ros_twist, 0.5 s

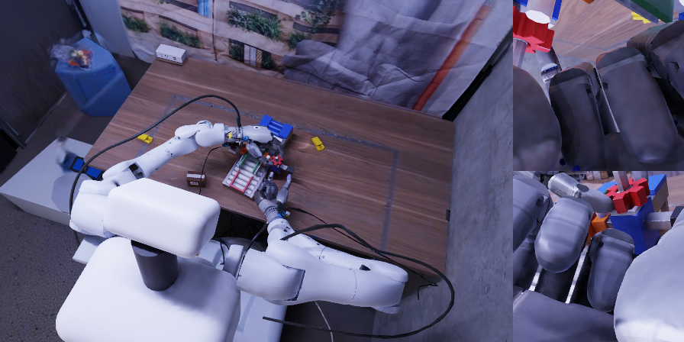R 462 -99 119, 96 2 29, -13 -87 48, 65, tips -59 -126 242, -54 -204 242, -19 -136 143, 4 -133 146, 21 -137 140. L 517 -66 125, -15 -50 -85, 85 -50 14, 34, tips -82 144 216, -83 190 217, -35 142 113, -14 142 110, 7 145 107. Camera -170 -242 1221, 48 18 -86, 34 -94 0

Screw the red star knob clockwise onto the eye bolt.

right_twist: {linear: {x: 0.000, y: 0.000, z: 0.000}, angular: {x: 0.00, y: 0.00, z: 0.00}}
right_gripper: {position: 0.066}
right_thumb: {thumb_x: 0.000, thumb_y: 0.000, thumb_z: 0.000}
right_index: {index_x: 0.000, index_y: 0.000, index_z: 0.000}
right_middle: {middle_x: 0.000, middle_y: 0.000, middle_z: 0.000}
right_ring: {ring_x: 0.000, ring_y: 0.000, ring_z: 0.000}
right_little: {little_x: 0.000, little_y: 0.000, little_z: 0.000}
left_twist: {linear: {x: 0.000, y: -0.001, z: 0.000}, angular: {x: 0.06, y: -0.01, z: -0.42}}
left_gripper: {position: 0.000}
left_thumb: {thumb_x: 0.000, thumb_y: 0.000, thumb_z: 0.000}
left_index: {index_x: 0.000, index_y: 0.000, index_z: 0.000}
left_middle: {middle_x: 0.000, middle_y: 0.000, middle_z: 0.000}
left_ring: {ring_x: 0.000, ring_y: 0.000, ring_z: 0.000}
left_little: {little_x: 0.000, little_y: 0.000, little_z: 0.000}
